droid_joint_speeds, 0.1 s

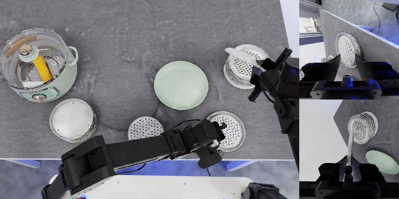R joints -5 71 53 -16 -9 111, 383 -309 211, 83 9 -54, -53 41 -74, 9. L joints -69 121 79 -2 -1 90, 209 -205 38, 29 -66 -70, -26 65 -72, 45. Camera -1 -3 884, 37 2 -93, 0 -100 -2

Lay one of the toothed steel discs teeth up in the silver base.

[0.00, 0.00, 0.00, 0.00, 0.00, 0.00, 1.00, -0.01, -0.13, 0.00, -0.20, -0.01, 0.00, 0.48]
